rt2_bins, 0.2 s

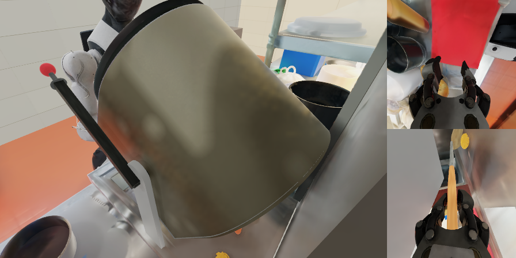R 584 -94 240, 83 51 -22, -24 -3 -97, 22. L 310 327 379, 28 -37 -88, -95 -24 -20, 45. Camera 919 -544 846, -52 60 -60, 76 65 0

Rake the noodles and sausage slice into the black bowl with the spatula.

0 128 128 129 128 127 128 255 128 128 128 128 128 128 158
